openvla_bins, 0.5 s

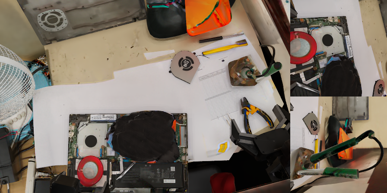R 261 32 731, -29 -82 50, 95 -30 7, 107. L -147 204 740, 15 -44 89, 97 22 -6, 100. Camera 825, 0 -25 -97

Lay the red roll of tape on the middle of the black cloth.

128 128 128 128 128 128 255 130 119 145 128 128 128 239
